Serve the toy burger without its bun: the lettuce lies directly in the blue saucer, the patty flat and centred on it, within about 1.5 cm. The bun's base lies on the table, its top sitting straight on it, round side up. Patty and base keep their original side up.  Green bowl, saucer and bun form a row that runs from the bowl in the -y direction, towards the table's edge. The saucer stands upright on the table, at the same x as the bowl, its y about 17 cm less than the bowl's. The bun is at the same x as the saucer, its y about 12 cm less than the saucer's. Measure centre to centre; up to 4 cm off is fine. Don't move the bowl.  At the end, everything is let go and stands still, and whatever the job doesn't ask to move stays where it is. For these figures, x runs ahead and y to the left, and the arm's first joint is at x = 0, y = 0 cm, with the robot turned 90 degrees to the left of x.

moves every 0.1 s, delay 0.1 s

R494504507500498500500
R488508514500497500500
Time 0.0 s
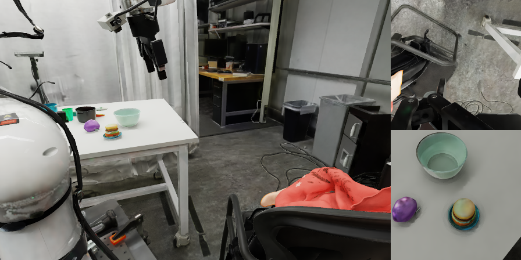C522 R470526412514597521450489586088e398461296

R480514525500494499500
R473519533501492499500
R471520535501492500500
R470521536501491501500
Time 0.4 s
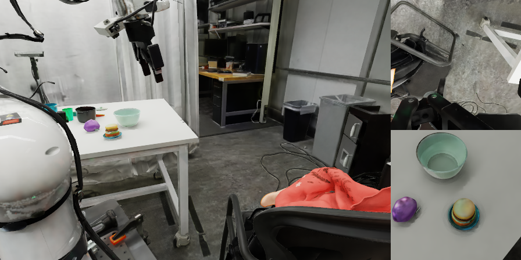C522 R464530419514597521444491582088e400460298

R470520536501490501500
R469520538501489501500
R477514530501492501500
R476513531501491501500
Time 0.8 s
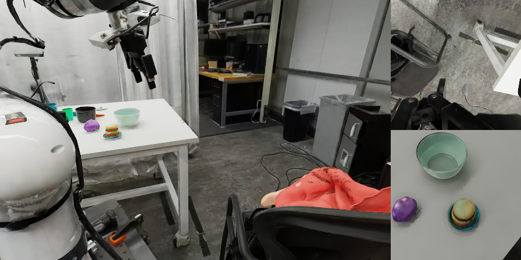C522 R456536427513597522436491576088e403457302

R475513533501489501500
R471515538501487500500
R476511531501489501500
R476513532501488500500
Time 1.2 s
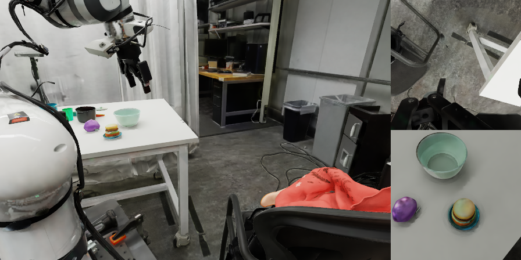C522 R448541436512596524428491569088e408455307

R476513533501486500500
R473516537500484499500
R479512530500487499500
R479513532500486499500
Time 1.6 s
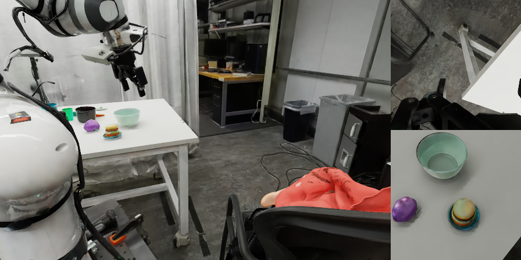C522 R441546444509596526421491560088e412453314

R478513534500484499500
R474516538500482499500
R480512530500486499500
R479513532500486499500
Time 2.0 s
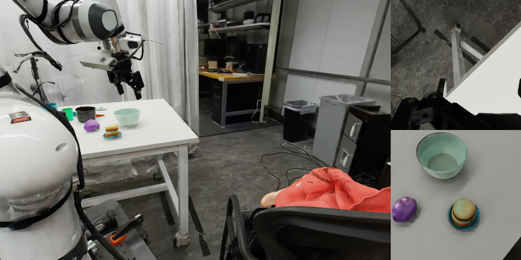C522 R434551452507596527413492549088e417452321

R478514534500485499500
R474516538500483498500
R472518541500481499500
R471520543500481499500
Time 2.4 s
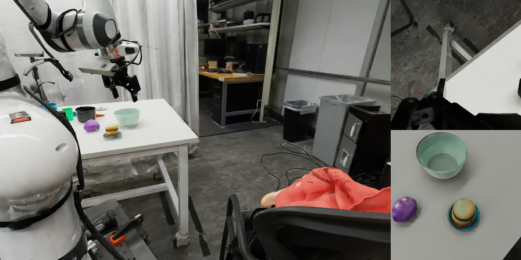C522 R428555459506596528407495537088e423451330

R472521544500482499500
R473521545501482500500
R472521545501483500500
R471522545501484501500
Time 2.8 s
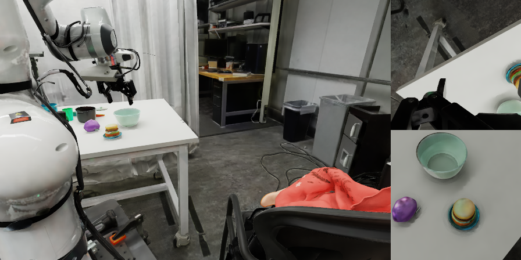C522 R420562469503596529402497518088e432453342

R478515535500489501500
R476516535500490501500
R476516536501489500500
R473519539501488499500
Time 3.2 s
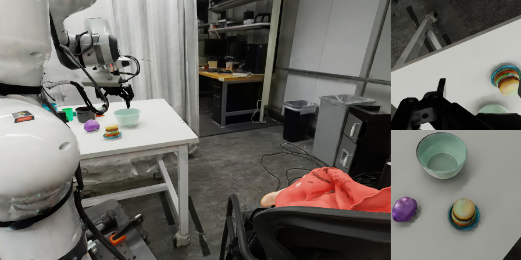C522 R412568478499596529400498503088e440459355

R479515531500491500500
R479518533500492500500
R480519535500491499500
R478522538500489498500
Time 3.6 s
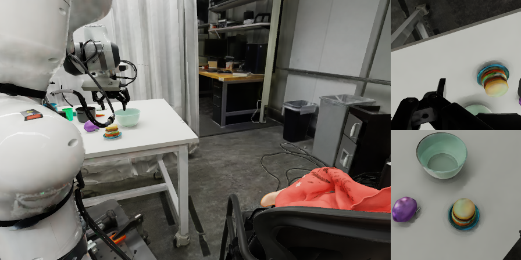C522 R404573486495595529400497493088e443465365

R483517531500492498500
R483520531499492498500
R483521533499491497500
R481523536499490496500
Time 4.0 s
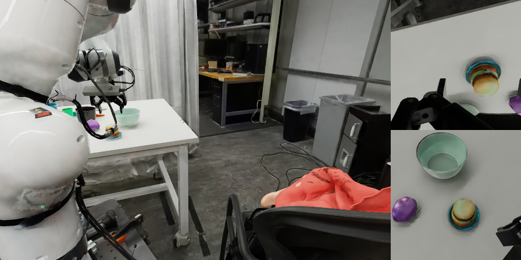C522 R398579493493595529401497485088e444472374

R485518530499492496500
R484521531499493497500
R485521532499495497500
R485522533500495497500
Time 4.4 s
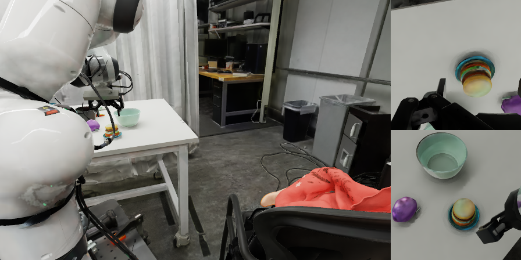C522 R392585500491595529402497480088e443479381

R489518527500496497500
R491516525500497497500
R494513522499498496500
R495511520499499496500
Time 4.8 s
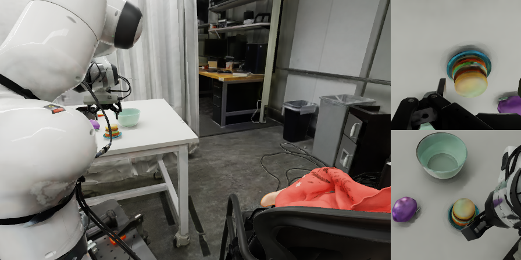C522 R387591506490595528403497477088e440486387

R496509518500499496500
R497508516500499497500
R500505513500499497500
R501504511500499496500
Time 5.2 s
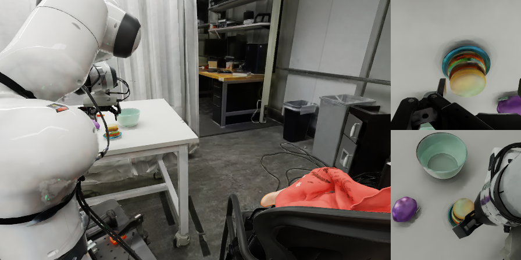C522 R385593509490595528403497477088e438490390

R502504511500499496500
R501504511500499496500
R500505511499499496500
R501504509499499496500
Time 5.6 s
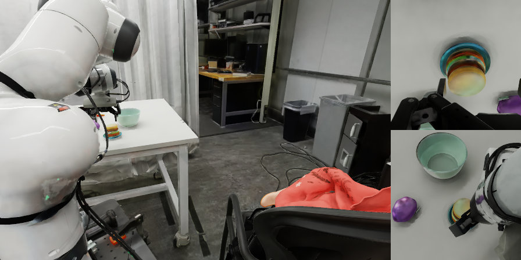C522 R383595511490595528403497477088e437493391

R502502508500499496500
R504501506500499496500
R505499505500499496500
R506499504500499496500
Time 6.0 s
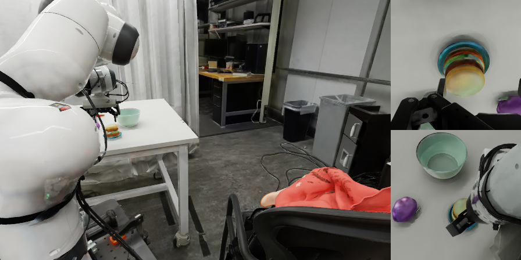C522 R383595511490595528403497477088e436494392

R506499504500499496500
R504499503500499497500
R502499502
hold
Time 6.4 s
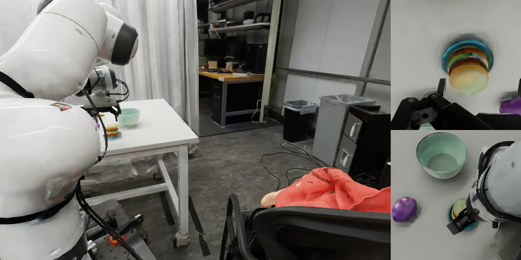C522 R384595512493596528403500476088e436494392

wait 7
R501502502
R502504503
R502505504
R502507505
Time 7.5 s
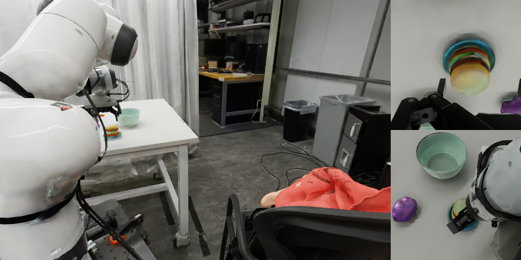C522 R385596513493596528403500476088e435495393

R502508507
R502507507
R501508507
R500508507
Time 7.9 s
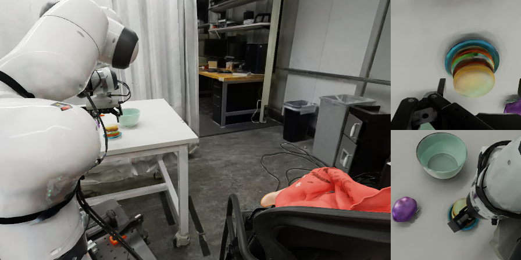C522 R386598514493596528403500476088e435497394

R499507507501501500500
R499507507
R499507508
R499506508
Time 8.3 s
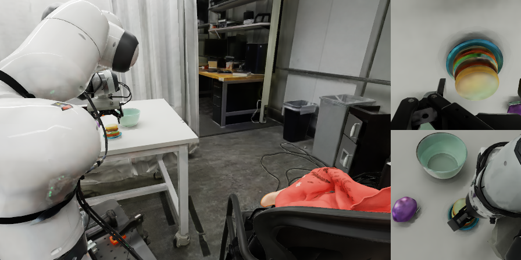C522 R386600515494596528403500476088e435499394

R498507508
R498508508
R498507507
R498508507502501501500
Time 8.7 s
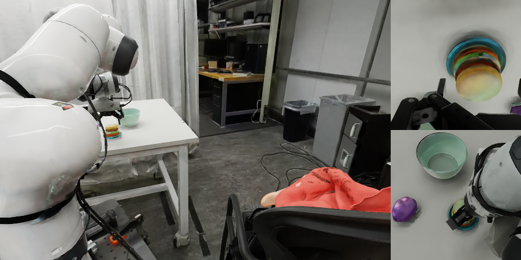C522 R386602517494596528403500477088e434501395

R498508508
R498507507
R497507508
R496508508
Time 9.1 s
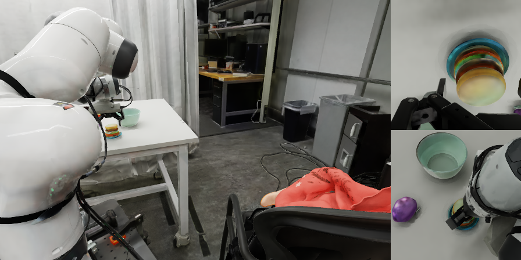C522 R386604518494596528403500477088e434503396

R496508508
R497508508
R497509508
R497508507
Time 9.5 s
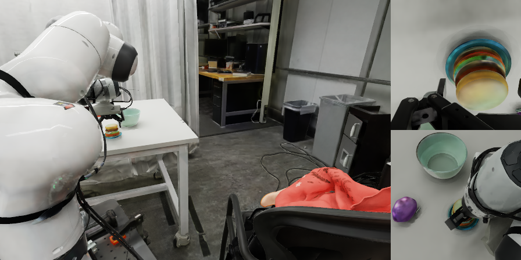C522 R385607519494596528403500478088e433506397

R497508507
R497509507
R497508507
R497508507
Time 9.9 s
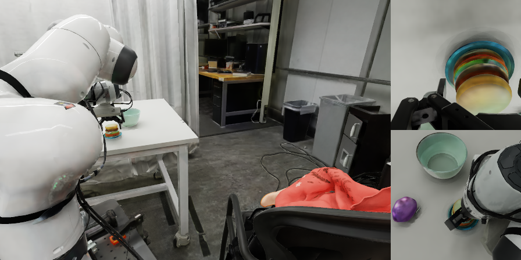C522 R385609519494596528403500478088e433507398

R497509507
R497508507
R497508506
R497509506
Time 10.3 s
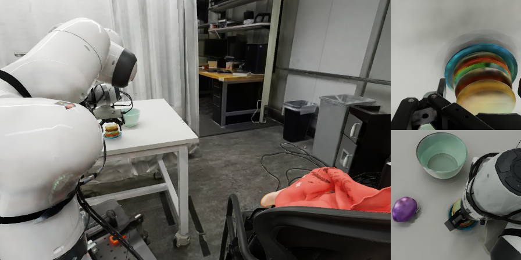C522 R385612519494596528403500478088e432509398

R497507506
R497508506
R497508506
R498508505
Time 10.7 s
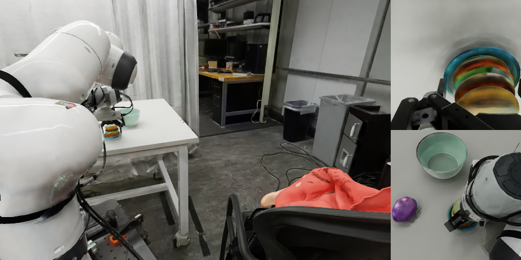C522 R385614520494596528403500478088e432511399

R498508505
R498507505
R498506505
R497508504
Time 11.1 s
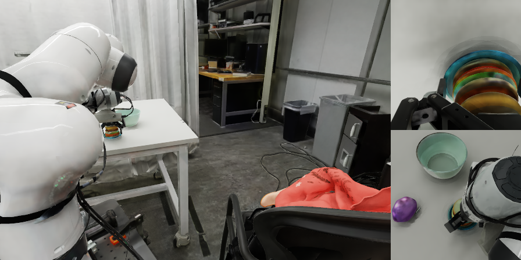C522 R385616520494596528403501478088e431512399

R497510504
R497512503
R500500500500500500500
R500500500
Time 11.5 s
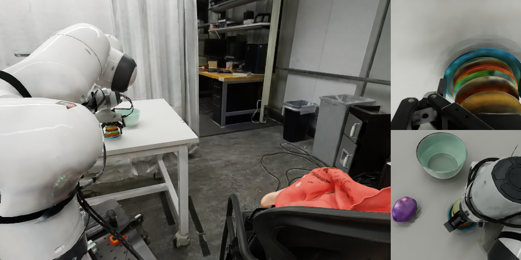C522 R385616520494596529403501478088e431512399

hold
hold
R500500500500500500475
R500500500500500500475
R500501499500500500476
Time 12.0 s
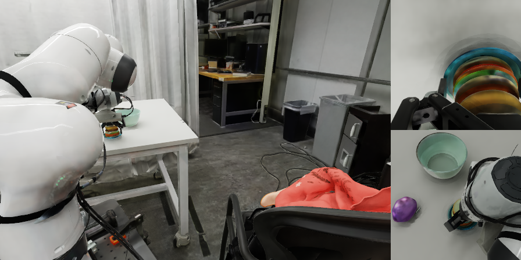C522 R385615521494595529403501477074e431512399

R500504496499500500486
R501504496499500500491
R501504496499500500491
R501504496499500500491
R501504496
R501504496
R501504496
R501504496
R506503498
R511502500499501500490
R523502505499503500490
R533502509499504501490
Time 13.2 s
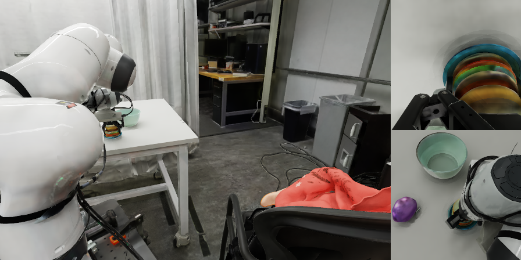C522 R386615522495595530403502478071e432513399

R543502514499506501490
R548502517499507502490
R535502514500505502490
R533502515500505502490
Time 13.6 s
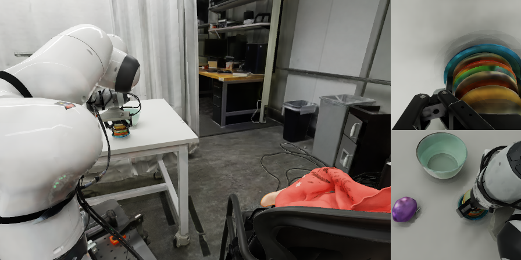C522 R400615526497595530401502484071e435514399

R533502516500506502490
R524502513500505502490
R528502515500505502490
R532502516500506503490
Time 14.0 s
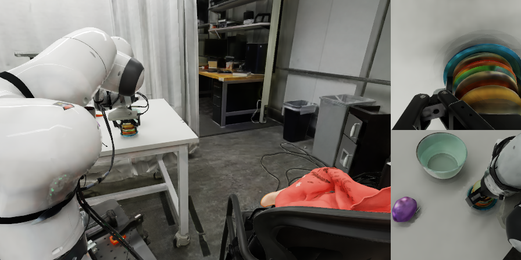C522 R407615529499595530401502488071e437516400

R533502517500505503490
R534502517500505502490
R527501515500504502490
R520501512500503502490
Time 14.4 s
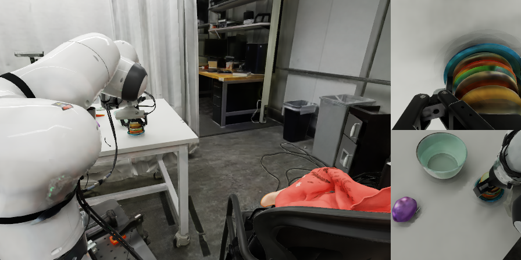C522 R417615532500595530400502493071e438520400

R511497509
R506492506
R503483504
R501473504
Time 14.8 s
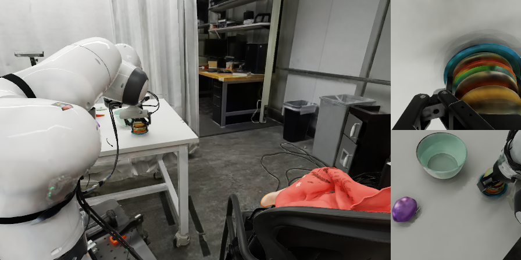C522 R419615534500595530400502494071e438522400

R500474504
R499477502
R498483501
R498487500
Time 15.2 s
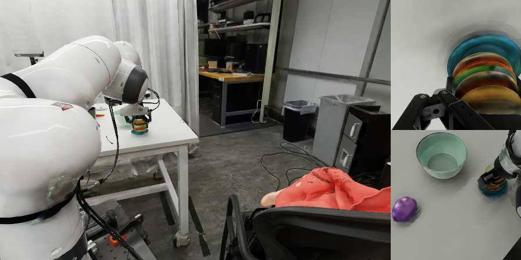C522 R420611535500595530400502494071e438521400

R498489500
R498489500
R499490500
R500492500
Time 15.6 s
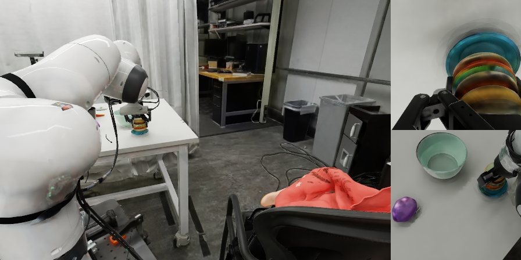C522 R419609535499595530400501494071e438520400

R501496499
hold
R500502499
R500503498
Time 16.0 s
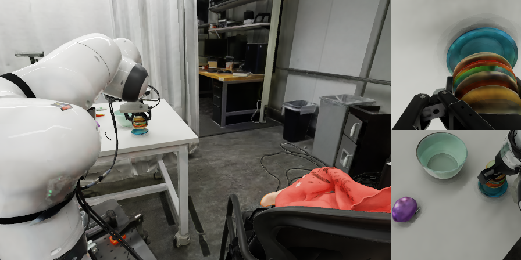C522 R420608535499595530400500494071e439519400

R499502499
R499502499
hold
hold
